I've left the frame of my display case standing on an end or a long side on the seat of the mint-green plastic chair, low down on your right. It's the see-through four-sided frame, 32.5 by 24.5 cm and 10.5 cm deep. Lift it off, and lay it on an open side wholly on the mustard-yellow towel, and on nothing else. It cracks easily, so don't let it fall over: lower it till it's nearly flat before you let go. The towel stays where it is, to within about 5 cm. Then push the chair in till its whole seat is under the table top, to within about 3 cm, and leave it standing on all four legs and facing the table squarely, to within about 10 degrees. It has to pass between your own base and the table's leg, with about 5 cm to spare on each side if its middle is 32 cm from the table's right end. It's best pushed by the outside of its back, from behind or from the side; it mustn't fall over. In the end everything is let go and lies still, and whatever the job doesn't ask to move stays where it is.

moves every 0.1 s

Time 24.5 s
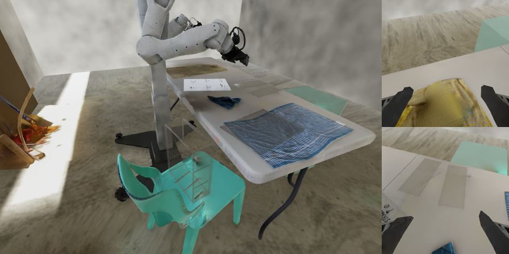C534 R569564501561559553567498425082e452544477 L538561673583556504505499400083e430558622

R490503491
R479507481499501501500
R473510475499502503500
R473509476499501503500
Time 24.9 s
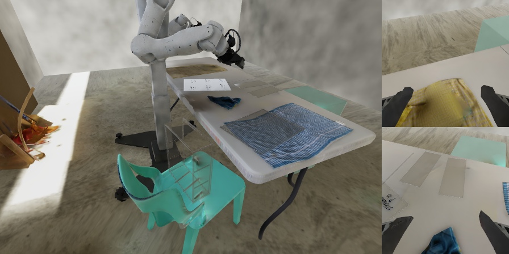C534 R561567494560561552566499425082e446542477 L538561673583556504505499400083e430558622

R473509475498502502500
R482506483
R482506484499501501495
R477507480499500502495
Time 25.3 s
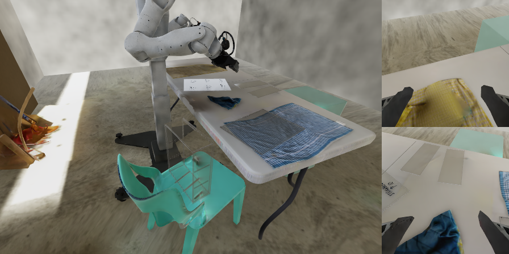C534 R553569486560563550565499424079e439539478 L538561673583556504505499400083e430558622

R472510474499502503500e478485496
R482506482e483486495
R480508482
R476508479499501502500
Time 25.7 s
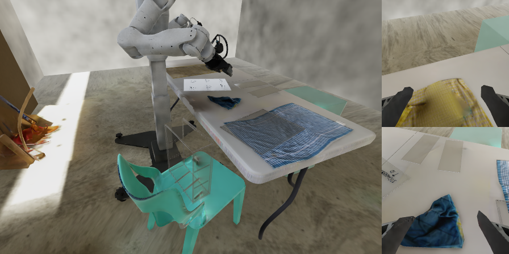C534 R545572478559565549564499423078e433535477 L538561673583556504505499400083e430558622

R472510474499502503500
R482506483
R482507482499502502495e486484495
R477507479e484480494
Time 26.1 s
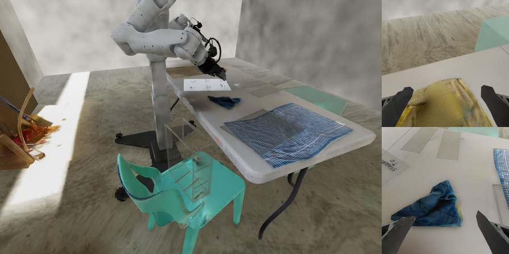C534 R538574472559566547563500422076e428531477 L538561673583556504505499400083e430558622

R471511473498501503500
R480507482499501502500
R481506483499502502500
R476507479499501502500e488483496
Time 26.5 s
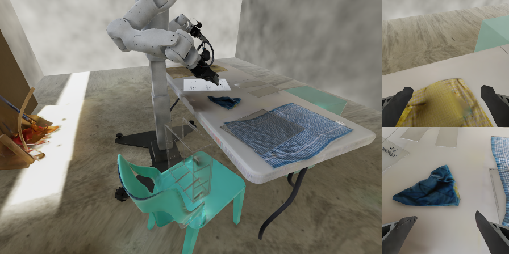C534 R528577463557568545562500422073e424526476 L538561673583556504505499400083e430558622

R472509474498502502500e487479494
R480508482498501502500
R481507483499501502500
R476507479499501502500
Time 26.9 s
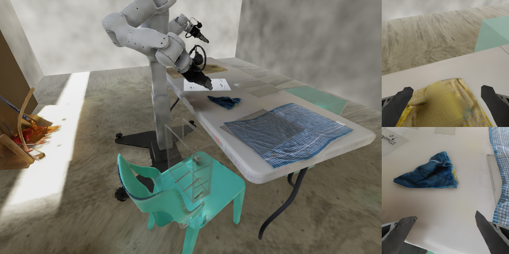C534 R519581455556570543562499421073e420521474 L538561673583556504505499400083e430558622

R472508474499502502500e493481494
R481506483e494480492
R479508483499501503494
R476509480499501503494
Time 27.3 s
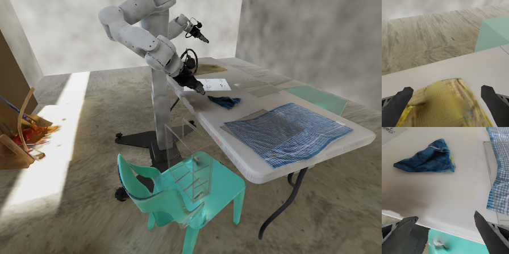C534 R510583447556572542560500420069e419515472 L538561673583556504505499400083e430558622

R472509475499502503500
R482505483
R482506482499501501500e500489494
R478507479498501501500e501488492
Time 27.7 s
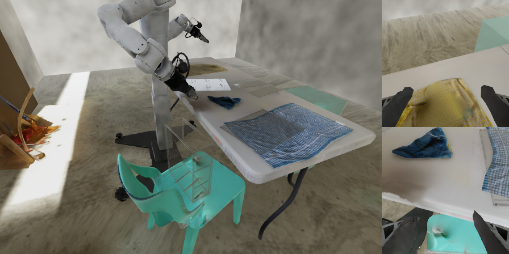C534 R502586439555573540559499419068e419513471 L538561673583556504505499400083e430558622

R470511475498502504500
R481507484
R482506484
R477507480499501501500
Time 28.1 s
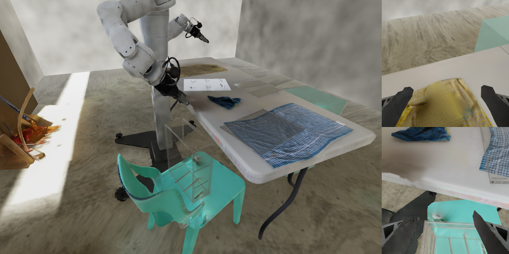C534 R493589431553576538558500419068e420511469 L538561673583556504505499400083e430558622

R473509475499502502500
R483506483e506493492
R483508487499501502494e504494494
R473515487499501503494
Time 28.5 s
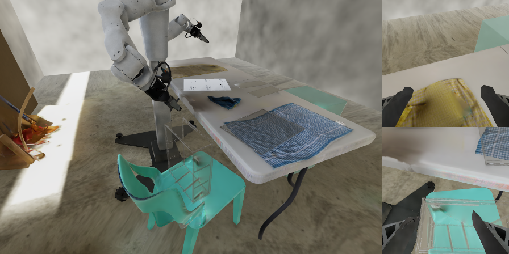C534 R484592424553577536557500418064e422510467 L538561673583556504505499400083e430558622

R468517485499502503500
R480512491
R481514496499501502500
R478518498e502500498
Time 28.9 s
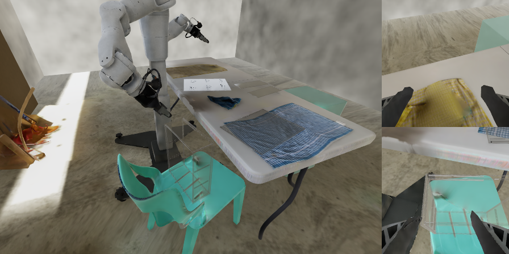C534 R475598420551579534556499417062e423511466 L538561673583556504505499400083e430558622

R477519499e503500497
R479515499500501502500
R488510499
R491508500499501501500
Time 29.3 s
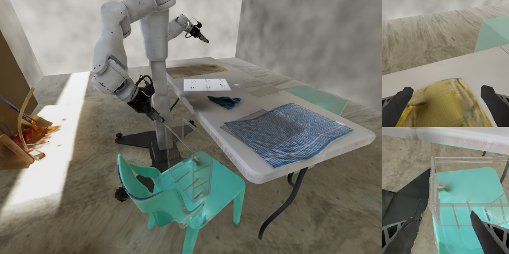C534 R468603420551580533554500416062e424512466 L538561673583556504505499400083e430558622

R491508501
R490508501
R492507501e503498497
R494505501e503496496
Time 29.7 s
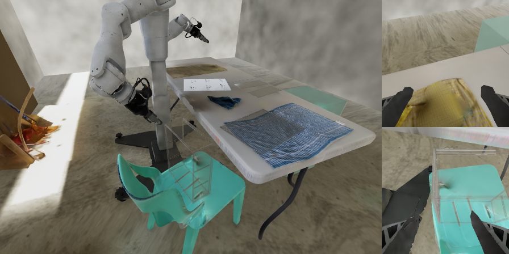C534 R465606420551580532554499416062e425512466 L538561673583556504505499400083e430558622

R493504501
R494504500500500502500
R496504500
R496504500
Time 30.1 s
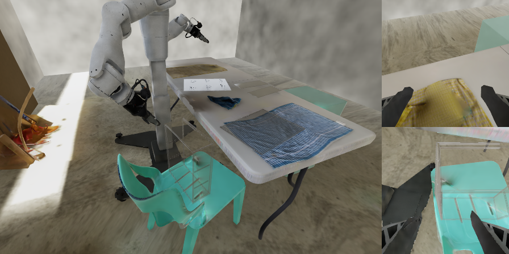C534 R463607419550581532554500416062e425512465 L538561673583556504505499400083e430558622

R497503500
R499502501
hold
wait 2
R502512507
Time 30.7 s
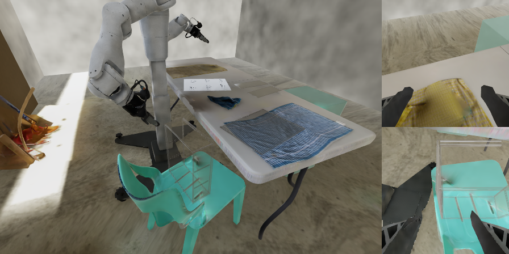C534 R463608420549581532554500416062e425513466 L538561673583556504505499400083e430558622

R505523514500500499500
R510529518
R512530517501500499500
R516528514
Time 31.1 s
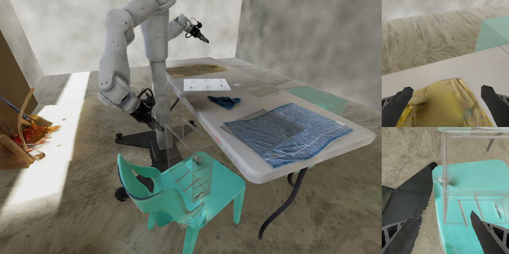C534 R467620426550580532554500416062e427519467 L538561673583556504505499400083e430558622

R515526512
R511515506
R509513505
R509515505
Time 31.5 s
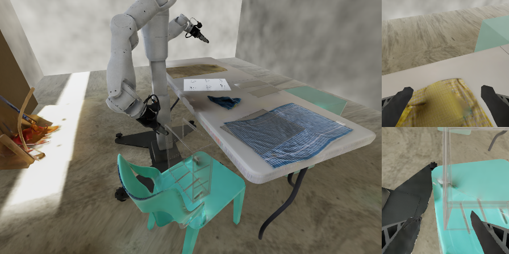C534 R471627429550580532554500416062e430523468 L538561673583556504505499400083e430558622

R510515507
R506510504
R505508503
R505508502
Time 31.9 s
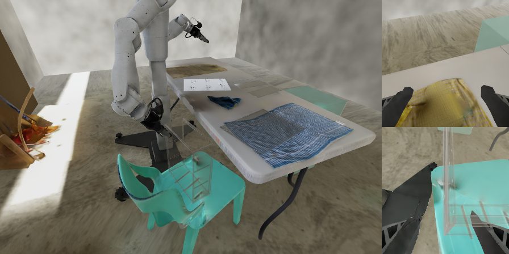C534 R474631431550580532554500416062e433526469 L538561673583556504505499400083e430558622

R505507503
R504506502
R502505502
R502505501
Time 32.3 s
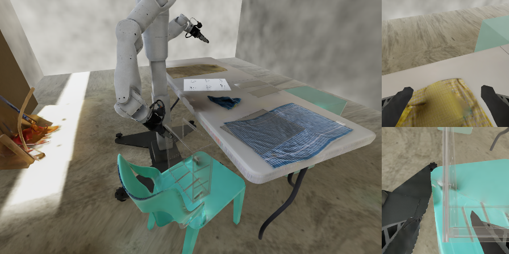C534 R475633432550580532554500416062e434528469 L538561673583556504505499400083e430558622

R503505501
R504504502
R502503501
hold
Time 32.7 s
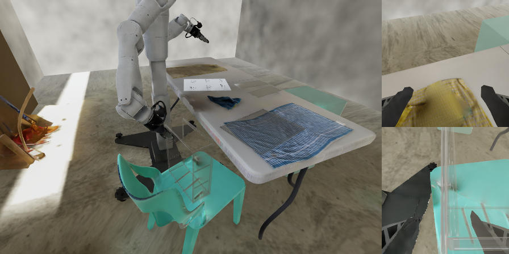C534 R476635432551580532554500416062e435529469 L538561673583556504505499400083e430558622

hold
hold
hold
R500500500500500500460
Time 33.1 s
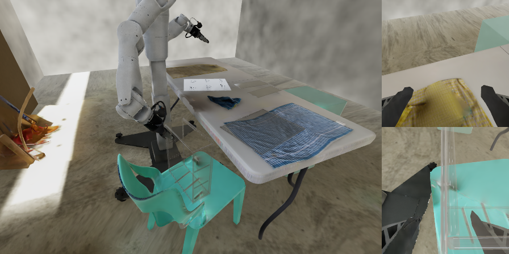C534 R476635432551580532554500416055e436529469 L538561673583556504505499400083e430558622

R500500500500500500460
R500500500500500500460
R500500500500500500471
R500500500500500500484
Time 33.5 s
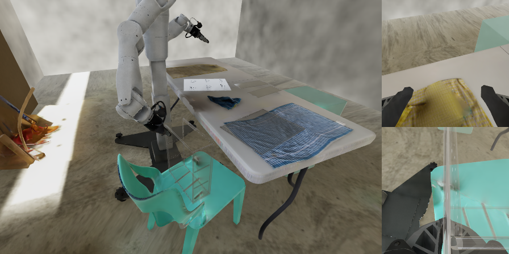C534 R476635432550580532554500416002e436529469 L538561673583556504505499400083e430558622

hold
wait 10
R495489506
R489479511501502500498
R486470514
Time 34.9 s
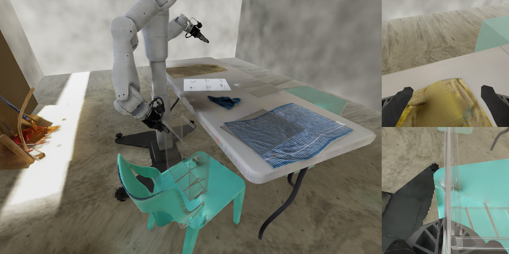C534 R474631434550580532552501415002e429525471 L538561673583556504505499400083e430558622

R490466513499500498498
R495471510499499497498 Le507501493
R496471509498499498498 Le509501491
R498467509497499499498 L501498500
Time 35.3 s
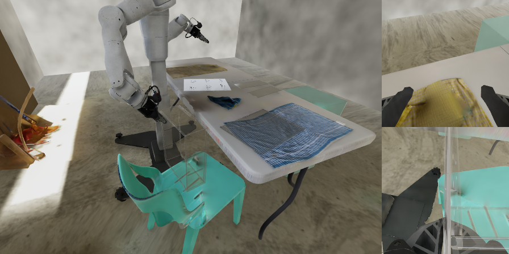C534 R471618439552580530552499415002e415515476 L538561673583556504505499400083e432558620

R499468508497499499498
R501468505495499499498e478485521 L498500503
R504464503492499500498e477488527 L497500505500499500500
R505468500493499500498 L498499504e509501492
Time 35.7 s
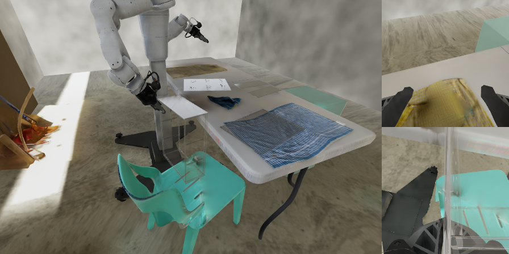C534 R470606441551583524552493415002e406508484 L537561674583556504506499400083e432558620

R510468498491499501498 L495498508500497500500e510501491
R511467497489499503498e486493522 L493497513500496500500
R509474498492498502498e491505521 L494498510
R516475495491498501498 L491497514500496500500
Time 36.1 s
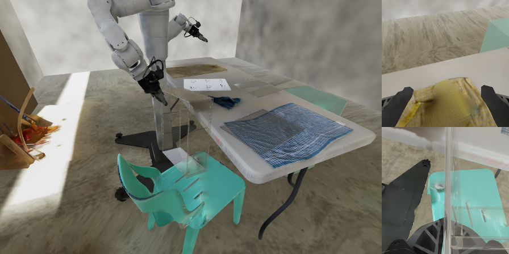C534 R474596440547587514554485417002e402505490 L534560678583556508510499401083e433558619

R519471493487498504498 L486496520500494500500
R515476495490498503498e497506512 L489497516500495500500
R516479495490497503498e500514510 L486497518500495500500e506500497
R523477491487498504498 L480496524499493500500e506500498
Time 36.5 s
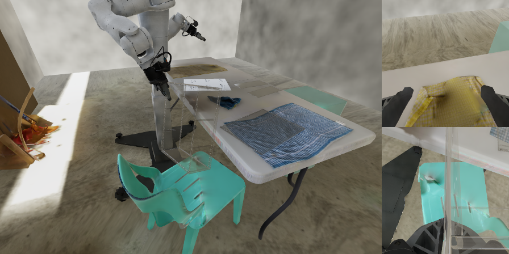C534 R479587437540591501556476421002e401507493 L529559686582556515518499402083e434558620

R521478493489497502498 L485496519499494500500
R519483495490497503498e503507497 L485496518500494500500
R521483492487497506498e506510494 L480495523500493500500
R526481494489496503498 L480496522500493501500
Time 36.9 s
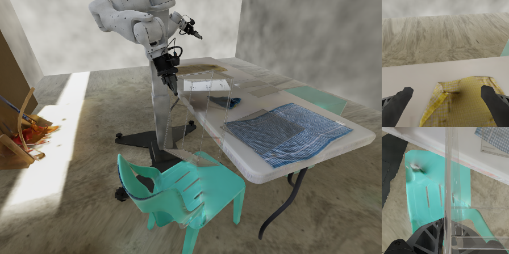C534 R487581434535593487561467428002e403508491 L522556695580556522527499404083e434558621

R526483496489496503498 L479496521500493501500
R523485493487496506498 L475496522500492500500
R525486496489495505498e511509485 L476497521500492500500
R525488498489495505498e513513485 L475497520499493501500
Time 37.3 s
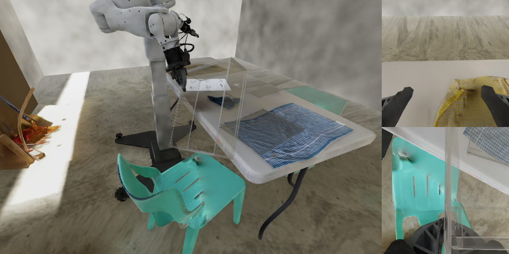C534 R496575431528592473567461436002e406509484 L513554703577555530537499407083e432558622

R529488497488496504498 L472496522499492501500
R529488499489494503498 L473496521500492501500e501500501
R527491501489494504498 L473496519500492500500e502500499
R527491500487494505498e520503478 L472495519500492499500
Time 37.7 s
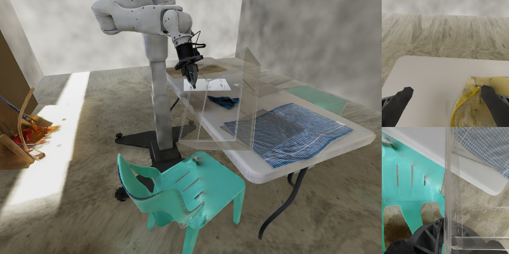C534 R507571430525588459573455448002e413509475 L502552712573556539547499412083e431558624

R526492503489493504498e520505480 L473496517499493500500
R530493505490493503498 L472497516499492501500
R531494506488492504498 L469496517500491501500
R527495506490492503498 L473498514500493501500
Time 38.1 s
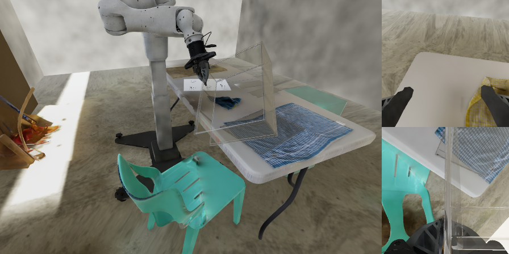C534 R517569431525582449578452461002e422509467 L493550718569556546556499417083e429557625

R526497510490491503498 L473498513500493500500
R530497512488490503498e528500481 L471498513499493500500
R526498512491491502498e523505487 L476499509499494500500
R525501516494491501498 L479499508499495501500
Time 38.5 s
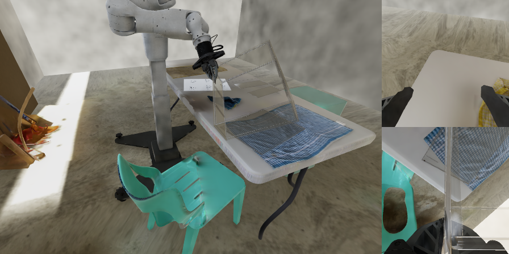C534 R528568436529575441585451479002e433508459 L482548724565555552563499423083e427557626

R528501518493490501498 L479499507499495501500
R527500518493490501498 L480498507500495500500
R524502519494489500498e520505493 L484499505500496500500
R525504522494488500498e520507495 L486500504499496500500
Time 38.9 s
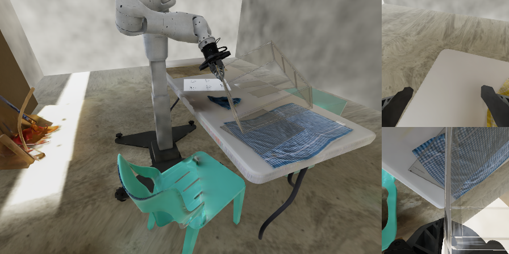C534 R538570444537570439587451497002e442508455 L475546726561556556568500427083e427557626

R526503524495488500498 L486501503499496500500
R525502526495488500498 L490500502
R524503527495488500498 L493502501
R524503529495487500498e524504496 L495502500
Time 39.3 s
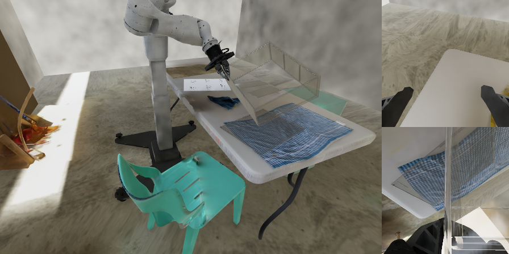C534 R548572455546567442587453515002e453507452 L471545728560555558570499429083e428557627

R522502530496487499498e521506498 L496503500
R521503532497487499498 L497503499
R521502533497487499498 L498503499
R514500521498492499498 L498503499
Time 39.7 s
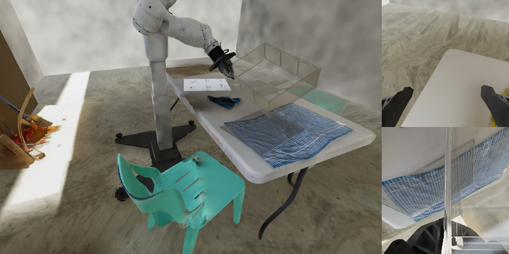C534 R554574466555565447583453530002e461508451 L471545728560555558570499429083e427557627

R512500521497492500498e512507502 L499504499
R515500528497489500498e516508502 L499504498
R518500535498487500498 L499503499
R513498522498492499498
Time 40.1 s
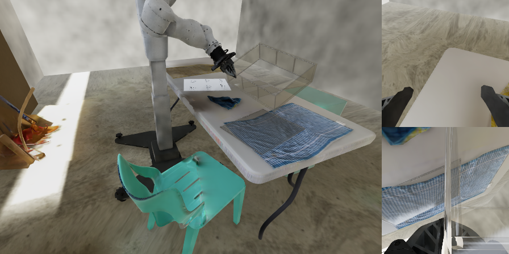C534 R559575477562564454578456544002e469509451 L471546728560556558570499429083e428557627

R511499522498492499498
R512500530498489500498e514507504
R514499536498487500498e514511505
R510498523499492499498
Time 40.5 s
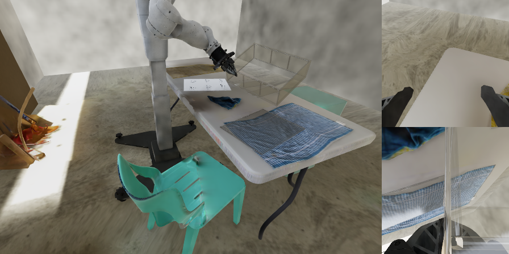C534 R563576488567564461572458555002e475511452 L471546728560556558570499429083e428557627

R509497523499492499498
R510497531498489499498
R511497538498487500498
R508497525499492500498
